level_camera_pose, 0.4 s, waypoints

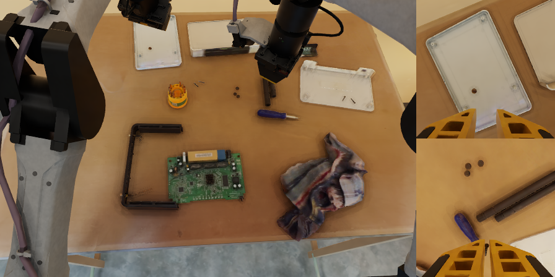R 141 470 380, -2 100 4, 53 -2 85, 3. L -108 468 518, 6 93 37, 95 6 -30, 16. Camera 562, 2 90 44, 100 -2 0
R535617345498600504553498585003 L473617379506593537595506470016

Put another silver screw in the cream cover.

R568617348499600508577496563000 L504618363507596528596501473017
